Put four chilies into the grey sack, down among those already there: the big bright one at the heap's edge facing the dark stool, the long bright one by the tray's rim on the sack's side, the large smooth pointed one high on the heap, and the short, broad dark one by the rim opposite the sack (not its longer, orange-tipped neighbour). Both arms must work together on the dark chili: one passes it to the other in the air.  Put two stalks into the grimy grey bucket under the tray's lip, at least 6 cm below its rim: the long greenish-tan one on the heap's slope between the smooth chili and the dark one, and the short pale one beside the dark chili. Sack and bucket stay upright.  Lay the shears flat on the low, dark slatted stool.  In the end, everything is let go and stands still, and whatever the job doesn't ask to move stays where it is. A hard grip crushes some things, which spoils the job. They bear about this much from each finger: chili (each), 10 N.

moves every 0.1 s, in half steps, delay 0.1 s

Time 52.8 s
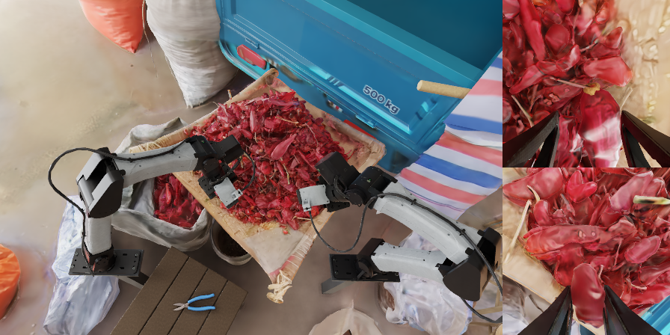C561 R557703337486591539473458587030 L482721347518598503422516440060

L483550496493502511500
L483548496493502511500
L483548496493502511500
L486542497495502510500
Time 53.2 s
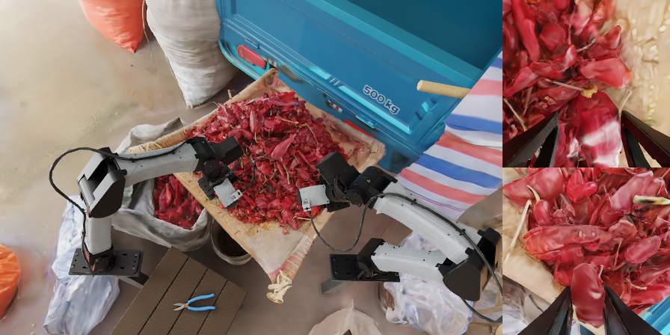C561 R557703337486591539473458587030 L482724346515599502421513440060

L489526500496502508500
L492516501
L500500500500500500500
hold
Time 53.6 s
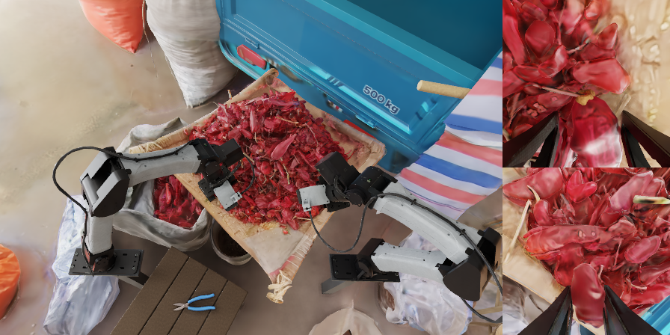C561 R557703337486591539473458587030 L482725346515599501421513440060

L500498500
L500496500
L500494500
L500494500
L501492502
L501488502
L501488502
L501486504
L501484504
L501484504
L497482503
L491482503
L493482503
L492482501
L492482501502500499495
L492482501502500499495
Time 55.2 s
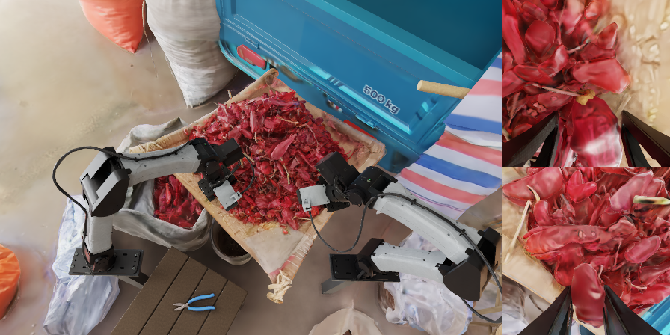C561 R557703337486591539473458587030 L481725346515599500421512440059

L493482503502500499495
L495482504504500499495
L497482503503500497495
L499482503503500497495
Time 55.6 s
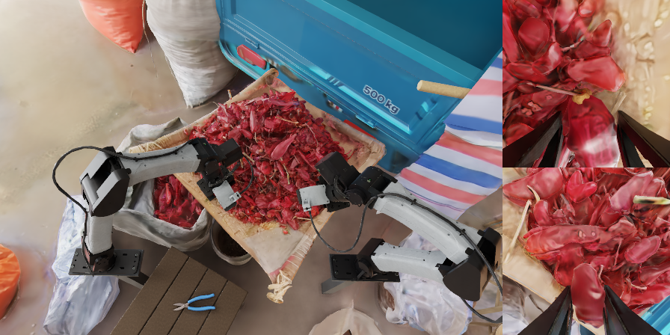C561 R557703337486591539473458587030 L480725346514599500421511440051

L500484504503500497495
L501490502502500499495
L501498502500500500495
L501500502500500500495
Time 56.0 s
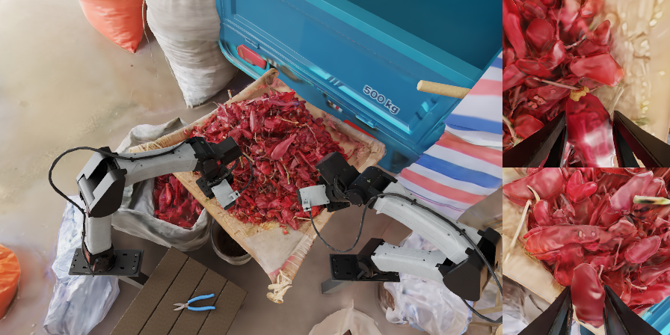C561 R557703337486591539473458587030 L480723346515599501421513440044

L503498501502500499495
L503500501502500499495
L503500501502500499495
L501500502500500500508
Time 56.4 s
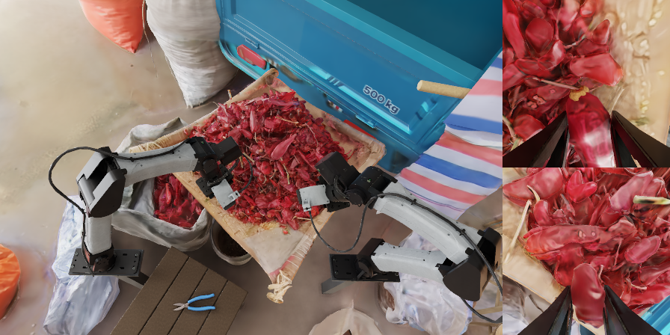C561 R557703337486591539473458587030 L480723346515599501421513440042

hold
hold
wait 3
L500490500
L500480500
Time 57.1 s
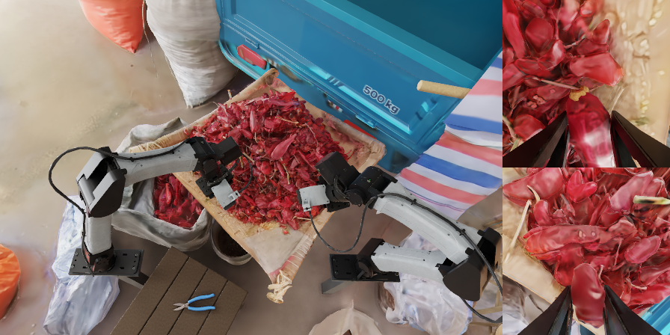C561 R557703337486591539473458587030 L480723346515599501421512440042

L501460502
L504442505
L507432508504500494500
L507428508504500494500
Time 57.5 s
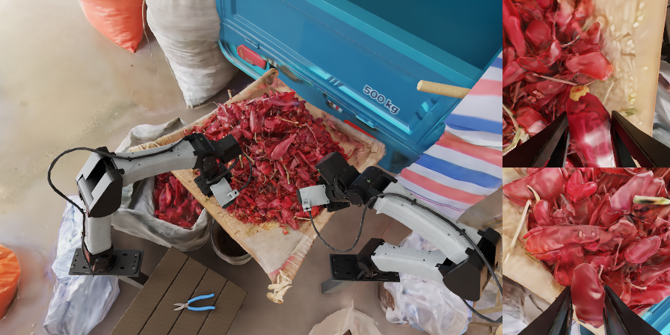C561 R557703337486591539473458587030 L479718345513599499421510440042

L507448508504500494500
L509470507504500494500
L504486505
L503490503
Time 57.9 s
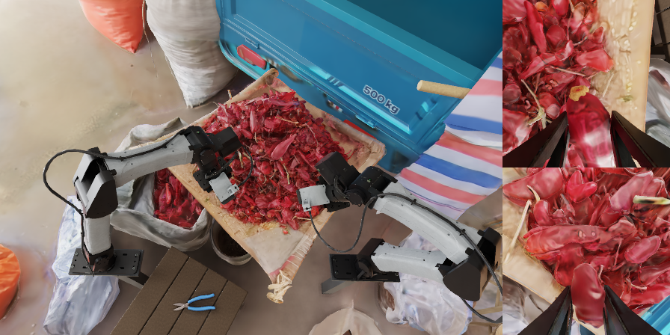C561 R557703337486591539473458587030 L479712346514599500421512440042

L503490503
L503490503
L503490503
L503492501
L501494502
hold
